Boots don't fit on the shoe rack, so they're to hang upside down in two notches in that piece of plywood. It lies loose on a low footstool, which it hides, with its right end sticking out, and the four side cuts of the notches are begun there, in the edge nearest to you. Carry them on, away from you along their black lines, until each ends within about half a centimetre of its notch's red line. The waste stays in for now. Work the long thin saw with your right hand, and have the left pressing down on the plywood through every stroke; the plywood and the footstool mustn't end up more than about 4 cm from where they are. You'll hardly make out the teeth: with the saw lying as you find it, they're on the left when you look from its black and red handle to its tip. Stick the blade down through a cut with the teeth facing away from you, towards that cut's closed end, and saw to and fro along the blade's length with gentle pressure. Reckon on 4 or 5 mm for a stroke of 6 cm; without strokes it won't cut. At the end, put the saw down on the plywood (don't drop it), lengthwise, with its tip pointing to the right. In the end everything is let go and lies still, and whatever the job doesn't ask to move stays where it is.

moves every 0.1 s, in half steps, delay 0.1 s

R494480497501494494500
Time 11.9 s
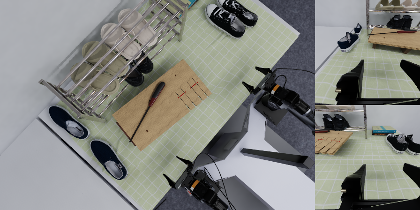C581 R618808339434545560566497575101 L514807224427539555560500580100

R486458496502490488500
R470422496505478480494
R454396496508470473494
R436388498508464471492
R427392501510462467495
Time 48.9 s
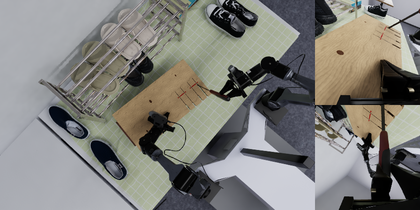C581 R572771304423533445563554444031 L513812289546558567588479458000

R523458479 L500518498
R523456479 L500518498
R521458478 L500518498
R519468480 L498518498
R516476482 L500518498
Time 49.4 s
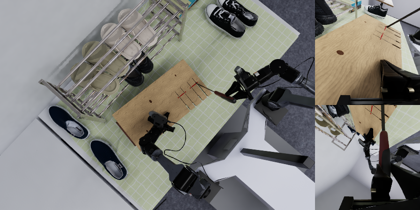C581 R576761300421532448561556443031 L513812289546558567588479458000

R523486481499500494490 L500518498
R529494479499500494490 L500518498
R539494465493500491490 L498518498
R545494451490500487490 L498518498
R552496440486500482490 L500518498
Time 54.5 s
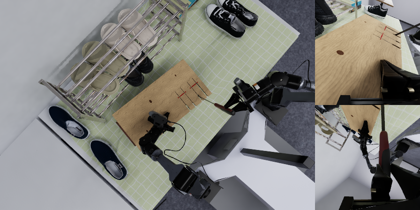C581 R573762288423535446564548440031 L513812289546558567588479458000

R478566527 L500518498
R483552522 L498518498
R504500497 L498518498
R524450473 L500518498
R535420460 L498518498
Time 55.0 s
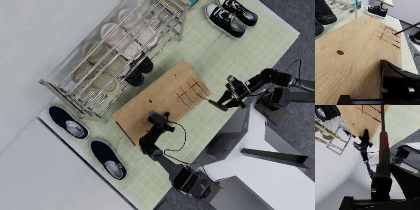C581 R570768292423536447564549440031 L513812289546558567588479458000

R538408454 L500518498
R518462482 L500518498
R496516512502498502490 L498518498
R485540522 L500518498
R480558528 L500518498
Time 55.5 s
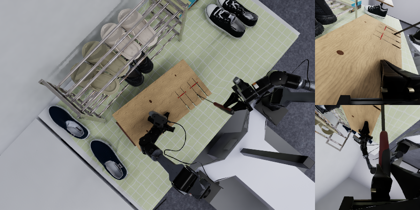C581 R572762289423536447564549441031 L513812289546558567588479458000

R478564529 L498518498
R485552522 L498518498
R504500497 L500518498
R524452473 L500518498
R536422458 L498518498
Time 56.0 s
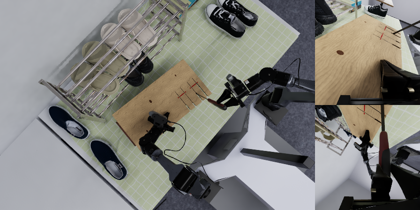C581 R569769293423536448564549441031 L513812289546558567588479458000

R540408455 L498518498
R518460482 L500518498
R495514511499498504490 L500518498
R485540520 L498518498
R480558528 L500518498
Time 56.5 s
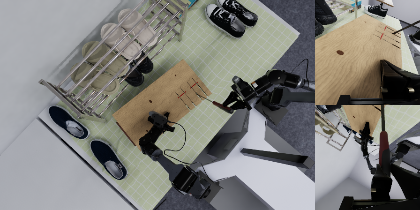C581 R571763291423535447563550441031 L513812289546558567588479458000

R478564529 L500518498
R483552522 L498518498
R505500495 L498518498
R524452471 L500518498
R536420458 L500518498
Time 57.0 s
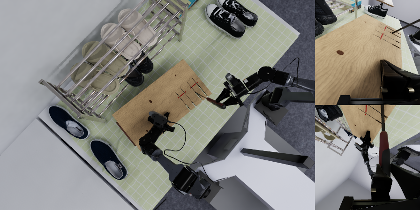C581 R568769294423536448563550441031 L513812289546558567588479458000

R540406453 L498518498
R518460482502498502490 L498518498
R495514509 L500518498
R485540522 L500518498
R478558529 L498518498
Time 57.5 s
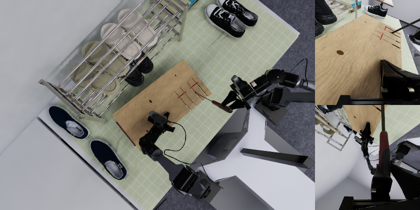C581 R570763292423536447563551442031 L513812289546558567588479458000

R478566531 L500518498
R483554524 L498518498
R504502497 L500518498
R524452473498496504490 L498518498
R536420458498496504490 L498518498
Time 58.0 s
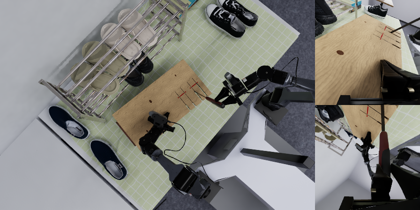C581 R567770296423536448563551441031 L513812289546558567588479458000

R541406451 L498518498
R519458480 L500518498
R497512510 L500518498
R485540522 L498518498
R478558527501498504490 L498518498
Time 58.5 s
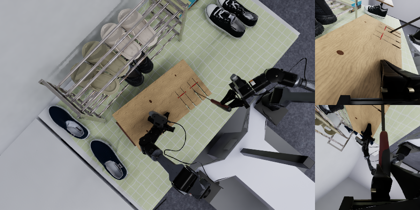C581 R569763293423536448563551442031 L513812289546558567588479458000

R478564529 L500518498
R483552526 L500518498
R502500500 L498518498
R524452473 L498518498
R536420456 L500518498
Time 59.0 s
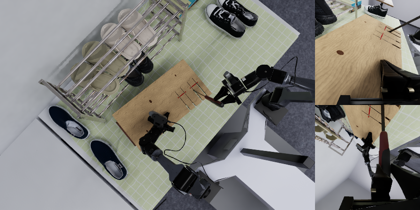C581 R566770297422536449562552442031 L513812289546558567588479458000

R541406451 L500518498
R519458480 L498518498
R497514510 L498518498
R487540521 L500518498
R480556528 L498518498
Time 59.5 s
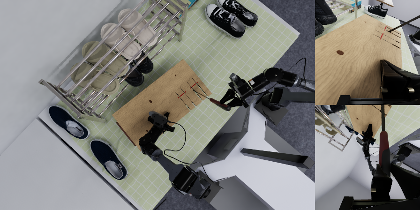C581 R568764294422535448562553442031 L513812289546558567588479458000

R478562529 L500518498
R483552524 L500518498
R502506500 L500518498
R519462478498494504490 L500518498
R529436463498496504490 L498518498
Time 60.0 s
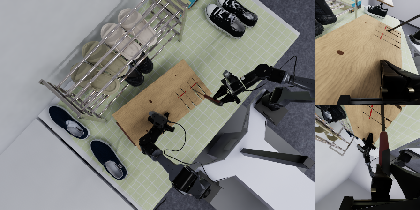C581 R565771299422536449562553442031 L513812289546558567588479458000

R534424458499494504490 L498518498
R531434462 L500518498
R526448469 L500518498
R519468478 L498518498
R514480486 L498518498
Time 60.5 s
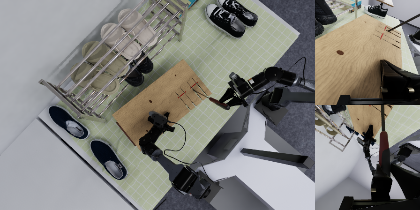C581 R569760293422535448562553442031 L513812289546558567588479458000

R511488491 L500518498
R509490491 L500518498
R509490491 L498518498
R509490491 L498518498
R509492493 L500518498
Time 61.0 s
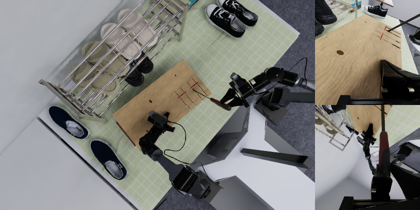C581 R569759293422535448562553442031 L513812289546558567588479458000

R505494495 L500518498
R504496497 L500518498
R502498496 L498518498
L500518498
L498518498
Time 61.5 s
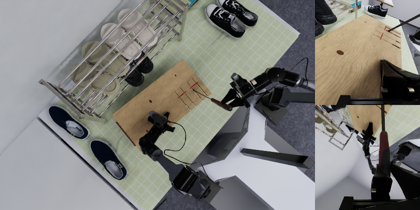C581 R570759292422535448562553443031 L513812289546558567588479458000

L498518498
R488518519 L500518498
R475536539 L500518498
R475536535 L498518498
R473548537 L498518498
R473556537 L498518498
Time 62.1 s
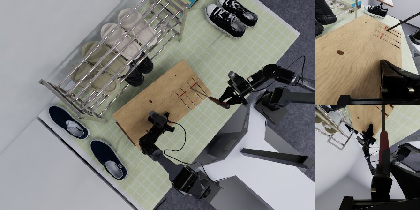C581 R568762295423534446563554444031 L513812289546558567588479458000

R471564541 L500518498
R471568539 L500518498
R490534517 L500518498
R506500497 L498518498
R518472484 L498518498
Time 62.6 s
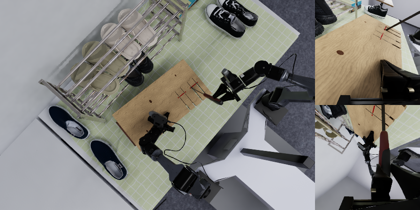C581 R564770300423534446563554444031 L513812289546558567588479458000

R521462478 L498518498
R519458478 L498518498
R517460480501506496490 L500518498
R514468486499506496490 L500518498
R511474491499506496490 L500518498
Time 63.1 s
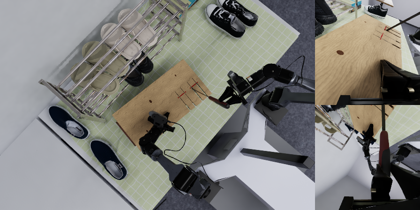C581 R569760294423533445563554445031 L513812289546558567588479458000

R515488490499506496490 L498518498
R520498486499504496490 L498518498
R530496472495504493490 L500518498
R538496458489506489490 L500518498
R545496449486506484490 L498518498
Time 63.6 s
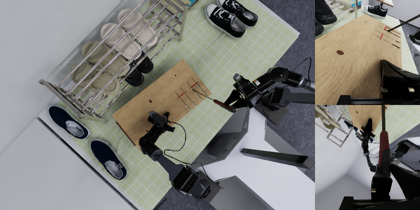C581 R575755288424533444564554445031 L513812289546558567588479458000

R547496448484508484490 L500518498
R545498449486508484490 L500518498
R540498453486508484490 L498518498
R516502466489510489490 L498518498
R495504479493510491490 L500518498
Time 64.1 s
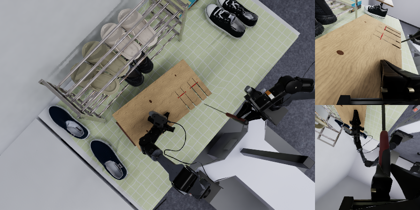C581 R586753274428535440569542441031 L513812289546558567588479458000

R470502486496510498490 L500518498
R455502486498510500490 L500518498
R451498486500508502490 L498518498
R453502490500508500490 L498518498
R462502495500508500490 L498518498
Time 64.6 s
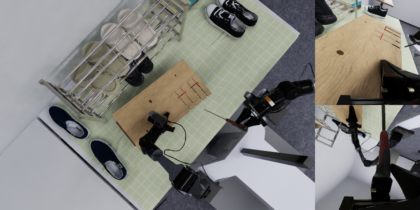C581 R582752269427535441569541440031 L513812289546558567588479458000

R466504500500508502490 L500518498
R467506502500508502490 L500518498
R467502502500508502490 L500518498
R467502502500506502490 L498518498
R466502502502506502490 L500518498
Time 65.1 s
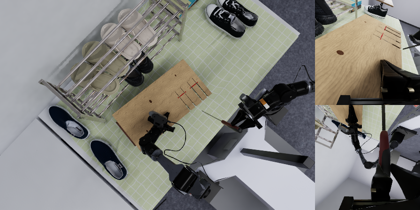C581 R578753268427536442569540439031 L513812289546558567588479458000

R467502502501506504490 L500518498
R473500503499506504490 L498518498
R479500503499506504490 L500518498
R483500504500506502490 L500518498
R485500504 L498518498
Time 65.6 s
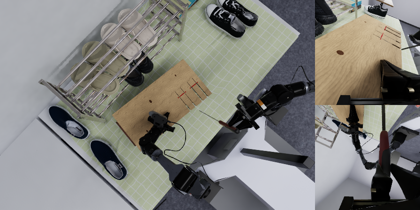C581 R576753267427536442568541440031 L513812289546558567588479458000

R485500506498506502490 L500518498
R485502506500506502490 L500518498
R487502506 L498518498
R491502505 L498518498
R496502503 L498518498
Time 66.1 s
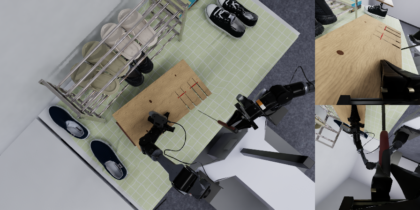C581 R574753268425535443567542438031 L513812289546558567588479458000

L498518498
L500518498
L498518498
L498518498
R493506507 L498518498
R484510516503500504490 L500518498
R479520524505498505490 L500518498
R478530527505498505490 L498518498
